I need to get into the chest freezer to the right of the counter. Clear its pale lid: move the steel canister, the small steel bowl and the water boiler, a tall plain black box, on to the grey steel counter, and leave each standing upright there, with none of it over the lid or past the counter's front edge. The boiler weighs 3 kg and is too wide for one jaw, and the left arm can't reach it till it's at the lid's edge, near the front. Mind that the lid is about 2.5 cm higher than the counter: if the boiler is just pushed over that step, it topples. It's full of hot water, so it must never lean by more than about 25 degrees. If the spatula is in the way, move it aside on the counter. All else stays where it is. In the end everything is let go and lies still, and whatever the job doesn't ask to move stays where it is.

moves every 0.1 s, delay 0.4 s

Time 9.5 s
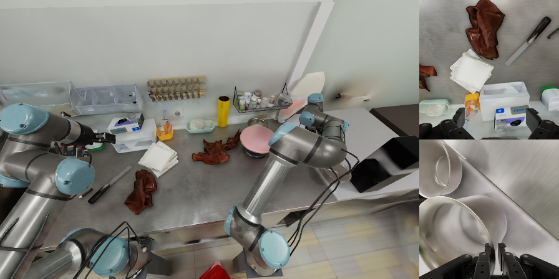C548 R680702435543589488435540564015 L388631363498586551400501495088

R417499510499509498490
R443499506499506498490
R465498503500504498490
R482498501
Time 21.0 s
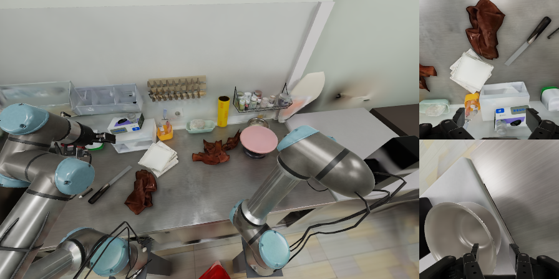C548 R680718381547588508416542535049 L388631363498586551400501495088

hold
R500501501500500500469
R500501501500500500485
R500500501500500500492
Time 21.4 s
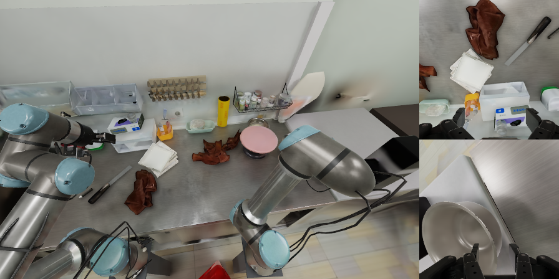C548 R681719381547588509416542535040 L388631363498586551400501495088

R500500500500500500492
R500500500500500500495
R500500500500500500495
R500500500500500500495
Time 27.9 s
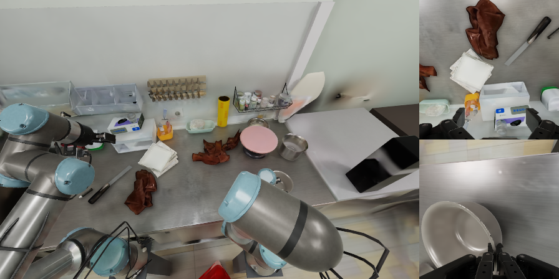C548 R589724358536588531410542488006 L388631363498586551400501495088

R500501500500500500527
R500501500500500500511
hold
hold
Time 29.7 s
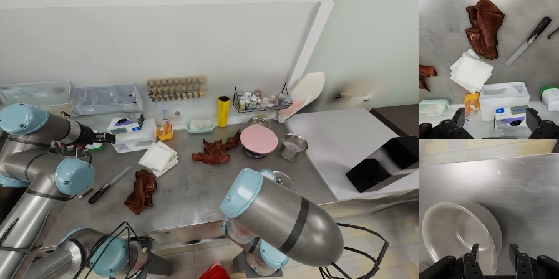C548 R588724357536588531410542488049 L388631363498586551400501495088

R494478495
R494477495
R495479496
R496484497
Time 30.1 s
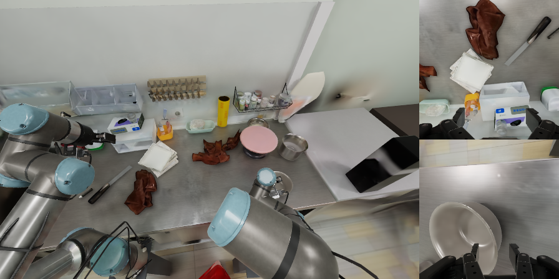C548 R587720356536588531410541488049 L388631363498586551400501495088

R498489498
R499493499
R500496500
R501498501
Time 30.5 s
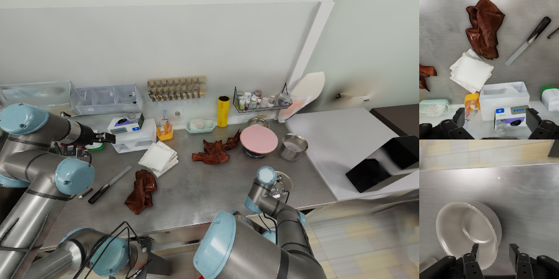C548 R585715355536588531410542488049 L388631363498586551400501495088

hold
hold
hold
hold
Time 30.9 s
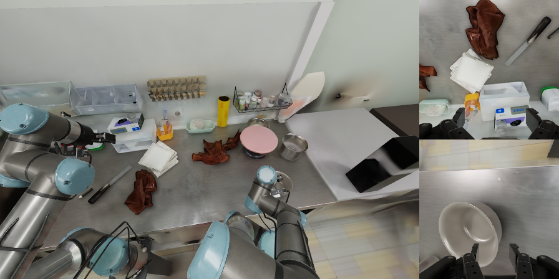C548 R585713354536588531410542488049 L388631363498586551400501495088

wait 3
R505500498500502502500
R511500496501503503500
R516499495501505505500
R520499494502506506500
R522499494502506506500
R523499494502506506500
R523499494502506506500
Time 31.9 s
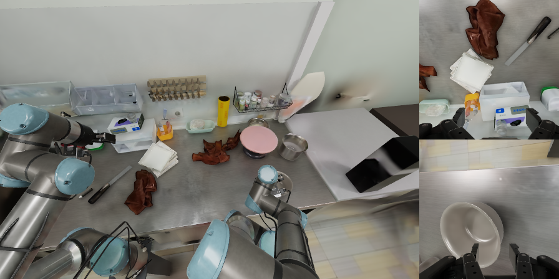C548 R586713354536588531409541489049 L388631363498586551400501495088

R519499495502505505500
R519499495502506505505
R520499495502506505505
R521499494502506506505
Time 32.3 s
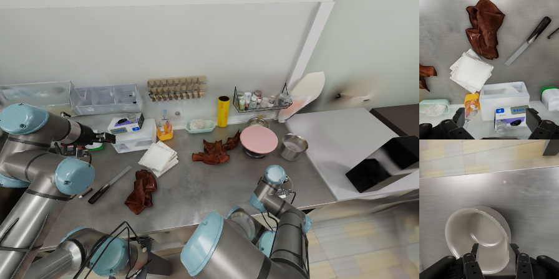C548 R592712353533589530407536494049 L388631363498586551400501495088

R522499494502506506505
R523499494502506506500
R523499494502506506500
R523499494502507506500
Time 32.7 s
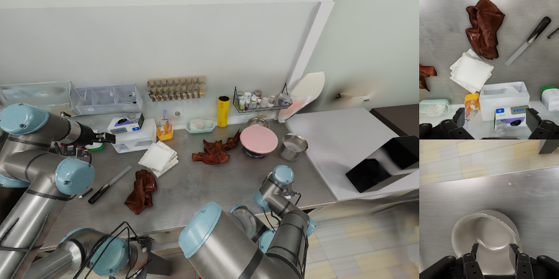C548 R597712352531590530405532499051 L388631363498586551400501495088

R519499495502506506500
R519499495502506506500
R520499494502506506500
R521500494502506506500
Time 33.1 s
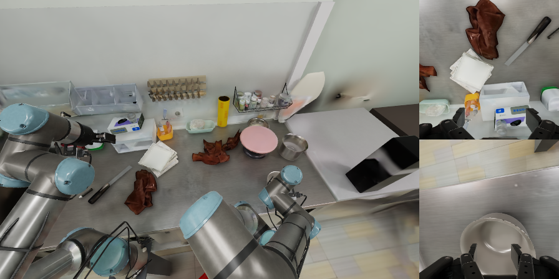C548 R602712351528591530404528504054 L388631363498586551400501495088

R522500494502506506500
R523500494502506506500
R523499494502506506500
R523499494502506506500
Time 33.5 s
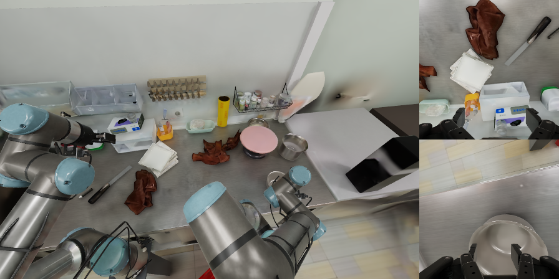C548 R607712350525592530403523510054 L388631363498586551400501495088

R520499495501505506500
R520499495501505506505
R520500495502506506505
R521500494502506506505
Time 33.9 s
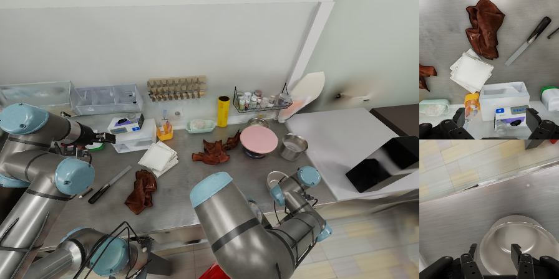C548 R613712348522593530403518515054 L388631363498586551400501495088

R522500494502506506505
R522499494502506506500
R523499494502506506500
R523499494502507506500
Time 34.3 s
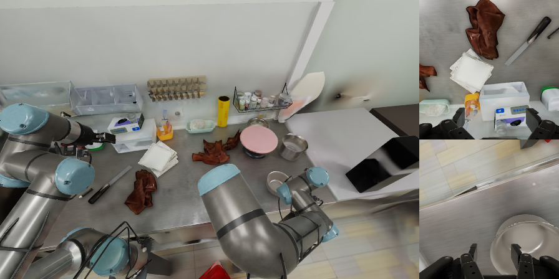C548 R618711347519594530403513520056 L388631363498586551400501495088

R519499495502506505500
R519499495502506506500
R520499495502506506500
R521499495502506506500
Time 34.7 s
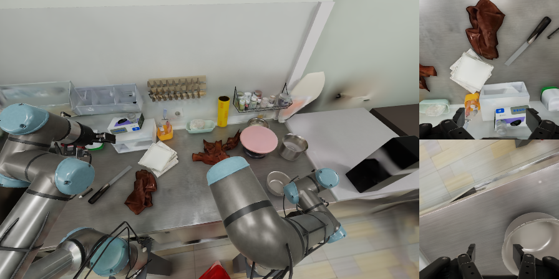C548 R624711346516594530403508525059 L388631363498586551400501495088

R522499494502506506500
R523499494502506506500
R523499494502507506500
R523499494502507506500
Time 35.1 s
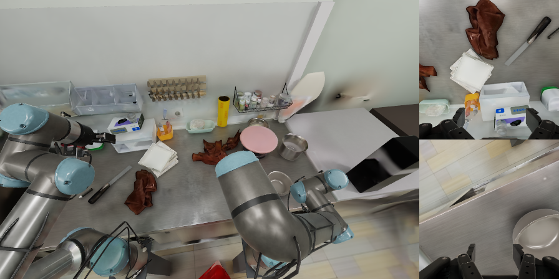C548 R629711345513594531405503530059 L388631363498586551400501495088

R519499495502506506500
R519499495502506506505
R520499495502506506505
R521499495502506506505
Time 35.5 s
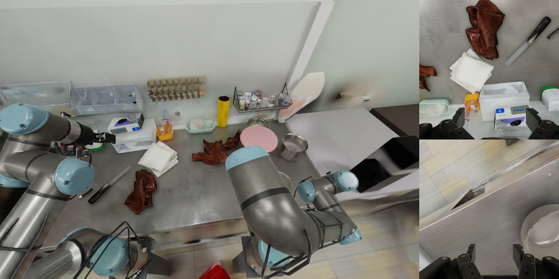C548 R634711344510594531406498535059 L388631363498586551400501495088

R522499495502506506505
R523499494502506506500
R523499494502506506500
R523499494502507506500
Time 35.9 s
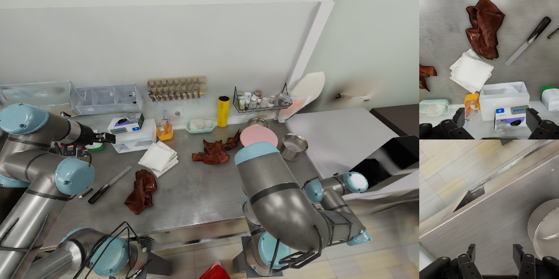C548 R639711343507594532408493539061 L388631363498586551400501495088

R519500495502506506500
R519500495502506506500
R520499495502506506500
R521499495502506506500
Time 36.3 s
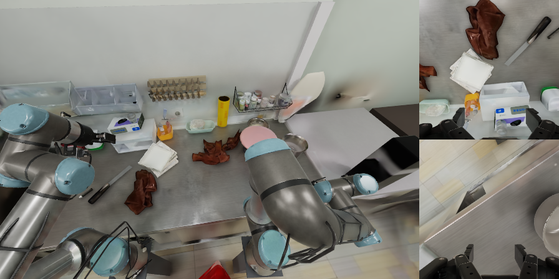C548 R645710341504594533411488544064 L388631363498586551400501495088

R522499495502506506500
R523499495502506506500
R523499494502507506500
R523499494502507506500
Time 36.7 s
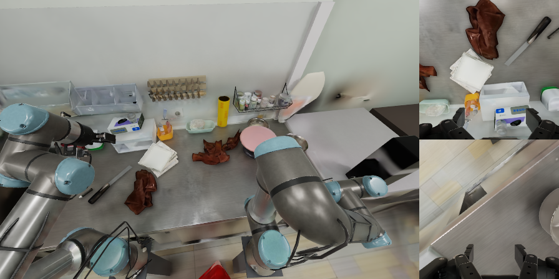C548 R650710340501594534414484548064 L388631363498586551400501495088

R520499495502506505500
R520499495502506506505
R520499495502506506505
R521499495502506506505
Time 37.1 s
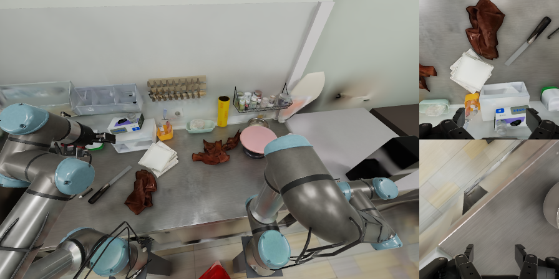C548 R656710339499593536417479552064 L388631363498586551400501495088

R522499495502506506505
R522499495502506506500
R523499494502506506500
R523499494502507506500
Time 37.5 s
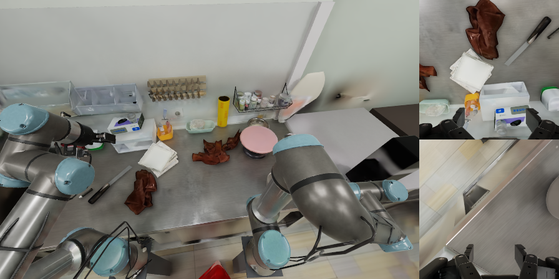C548 R661710338496593537421474556066 L388631363498586551400501495088

R520499495502506506500
R520499495502506506500
R520499495502506506500
R521499495502506506500
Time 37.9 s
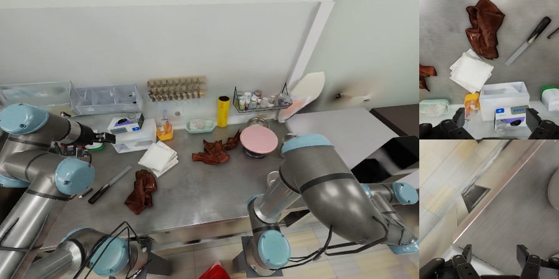C548 R666710337494592539425470559069 L388631363498586551400501495088

R522499495502506506500
R522499495502506506500
R523498495502507506500
R523498494502507506500
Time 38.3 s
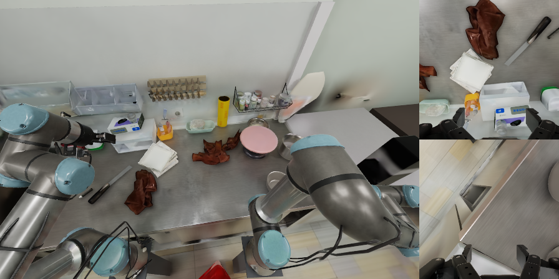C548 R671710336491591540430466563069 L388631363498586551400501495088

R520499495502506506500
R520499495502506506505
R520499495502506506505
R521499495502506506505
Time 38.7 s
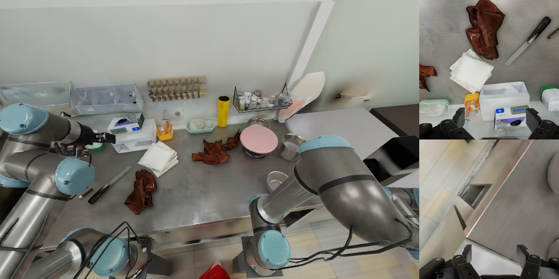C548 R677709335489590542435462566069 L388631363498586551400501495088

R522499495502506506505
R522499495502506506500
R523499495502507506500
R523498494502507506500
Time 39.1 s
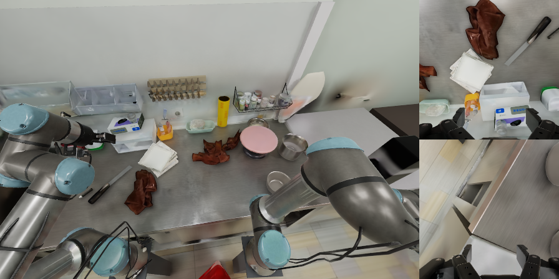C548 R682709334487589544440458568071 L388631363498586551400501495088

R520498495502506506500
R520499495502506506500
R520499496502506506500
R521499496502506506500
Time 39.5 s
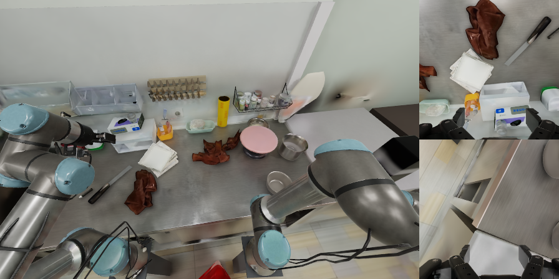C548 R688709332485588546446454570074 L388631363498586551400501495088

R522499496502506506500
R523499496502506506500
R523499495502506506500
R524499495502506506500
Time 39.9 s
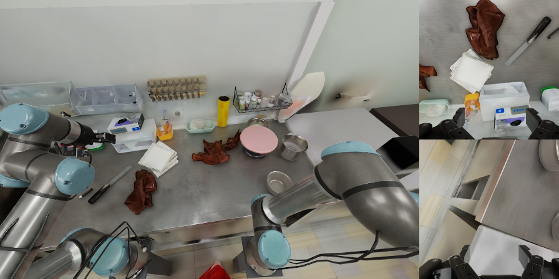C548 R693709331483586548452451572074 L388631363498586551400501495088

R522499496502506506500
R522500496502506505500
R522500497502506505500
R523500497502506505500
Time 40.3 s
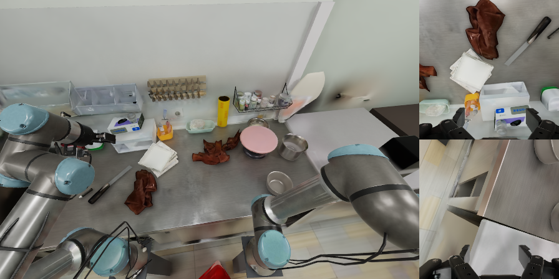C548 R698709331481585550458447574074 L388631363498586551400501495088

R523500497502506506500
R524500497502506506500
R524500497502506506500
R524500497502506506500
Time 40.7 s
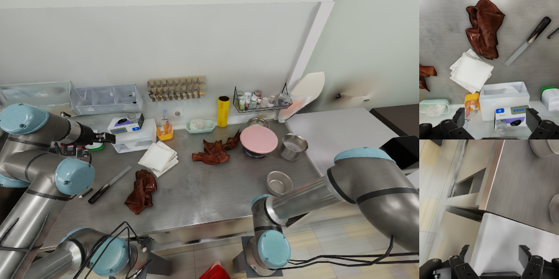C548 R704709330480583552464445575074 L388631363498586551400501495088

R523500497502506506500
R523501498502506506505
R523501498502506506505
R524501499502506505505
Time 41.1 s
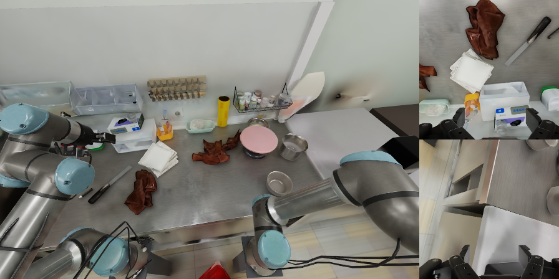C548 R710709329479582554470442576074 L388631363498586551400501495088

R524501499502506505505
R524501499502505505500
R524501499502505505500
R524501499502505505500
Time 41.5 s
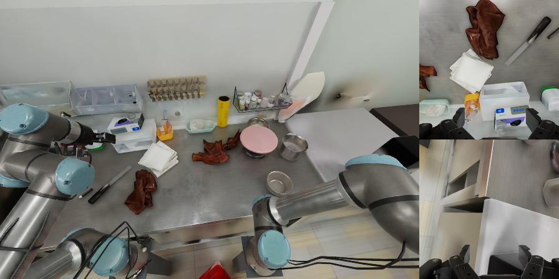C548 R716709329478580556477440577076 L388631363498586551400501495088

R524501499502505505500
R524502499502505505500
R524502500501505505500
R524502500501505505500
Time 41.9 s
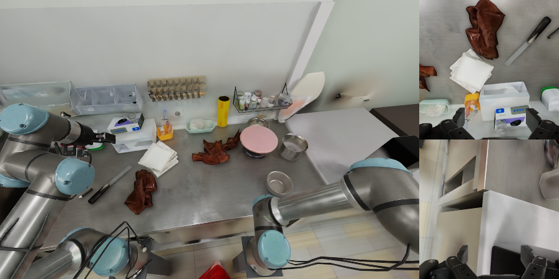C548 R721709329477578558483438577079 L388631363498586551400501495088

R524502500501505505500
R524502501502505505500
R524502501502505505500
R524502501502505505500
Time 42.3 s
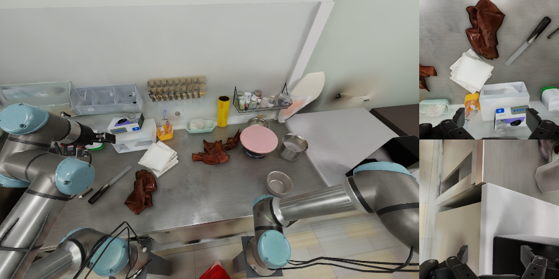C548 R727710329476577560488437576079 L388631363498586551400501495088

R523503501502505505500
R523503501501505505500
R524503501501505505500
R524503502501505505500
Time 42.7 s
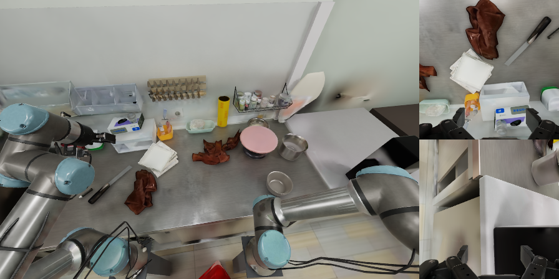C548 R733710329476575561494436576079 L388631363498586551400501495088

R524503502502505505500
R524503502502505505500
R524503503502505505500
R524503502502505504500
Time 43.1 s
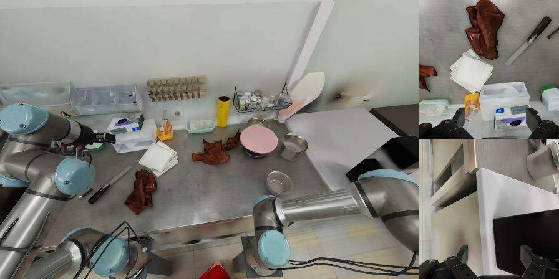C548 R739711329475574563499435576079 L388631363498586551400501495088

R523503502501505504500
R523503504501504504500
R523503505501504504500
R523503507501504504500
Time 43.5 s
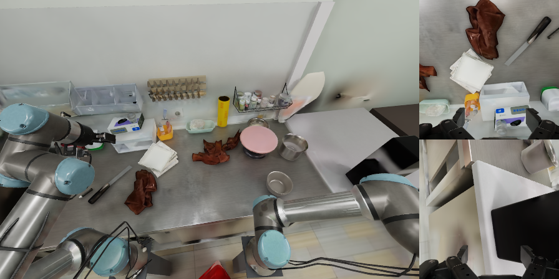C548 R745712330475572565505434575079 L388631363498586551400501495088

R522503509502504504500
R522503509502504504500
R522504509502504504500
R522504509501504504500
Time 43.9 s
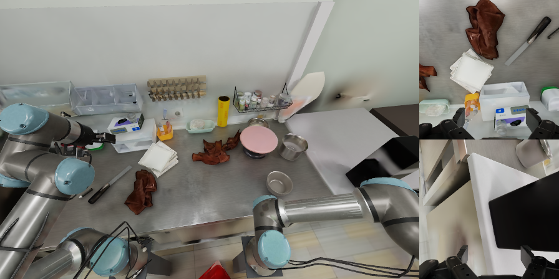C548 R751713330475571566510434574079 L388631363498586551400501495088

R521504509501504504500
R518503511501503503500
R514503513501502503500
R510503515
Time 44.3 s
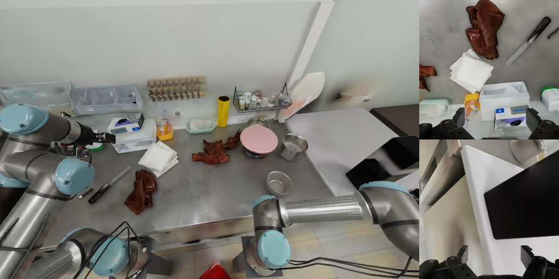C548 R756713333475569568514433573079 L388631363498586551400501495088

R508503515
R506503515
R505502514
R504502513
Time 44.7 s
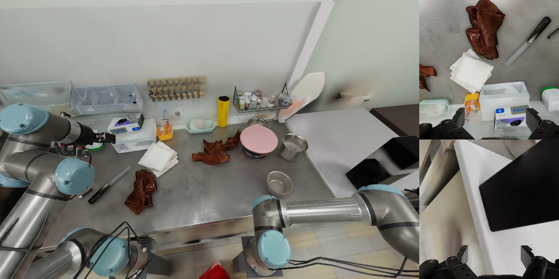C548 R761714335475568569518433572079 L388631363498586551400501495088

R504502511
R503502510
R503501509
R503501509
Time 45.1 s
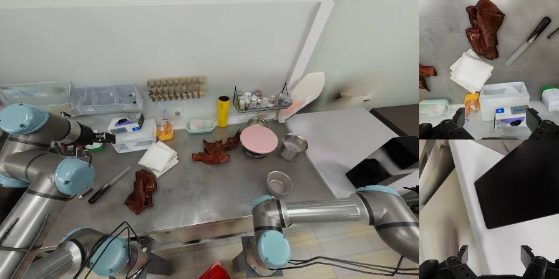C548 R763715338475568569518433572079 L388631363498586551400501495088

R502501508
R502501508
R502501507
R501501506
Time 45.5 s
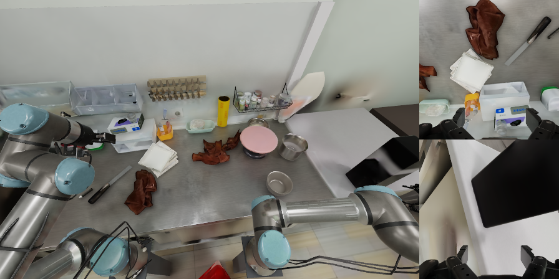C548 R764715341475568569518433572079 L388631363498586551400501495088

R501501506
R501501505500501501500
R501501505
R501501505
